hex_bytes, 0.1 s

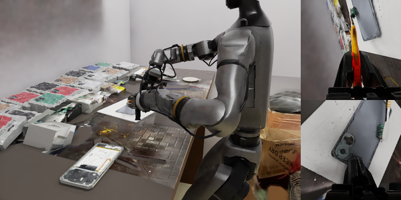R -18 322 947, -30 81 -50, -94 -35 0, 0. L -64 281 779, -53 32 78, 5 93 -35, 12. Camera 339, 0 33 94, 100 -1 0

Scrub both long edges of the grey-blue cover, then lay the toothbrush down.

800800800800800800FFF7CD8177D57FF7CA7DEFFF
